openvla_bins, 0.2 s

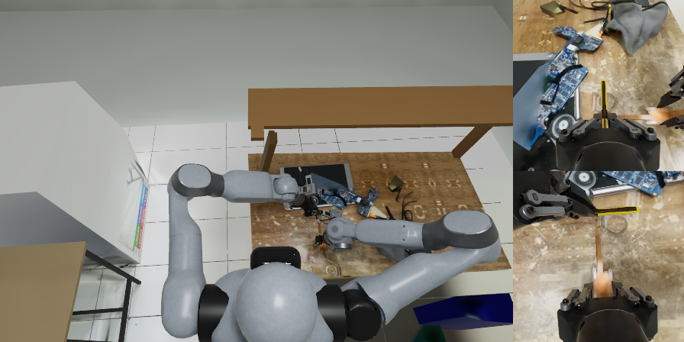R 274 301 1262, 0 35 94, 100 4 -2, 33. L 265 182 1286, 57 42 71, 0 86 -51, 9. Camera 1254, -1 -51 -86

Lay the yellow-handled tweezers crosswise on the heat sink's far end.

128 128 128 128 128 128 0 132 127 129 128 128 128 0
